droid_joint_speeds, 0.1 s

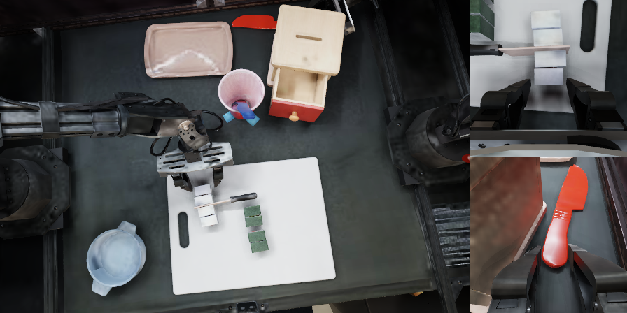R joints -84 35 23 74 67 -145, 353 -232 13, -11 88 -47, 99 12 0, 30. L joints 8 21 17 -30 57 -67, -35 68 34, -41 -2 -91, -5 100 0, 49. Camera -111 -7 714, 19 -1 -98, -12 -99 -1

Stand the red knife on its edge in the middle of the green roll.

[-0.05, -0.05, 0.00, -0.02, -0.01, 0.01, 1.00, 0.01, -0.04, -0.01, 0.01, 0.04, -0.02, 0.19]
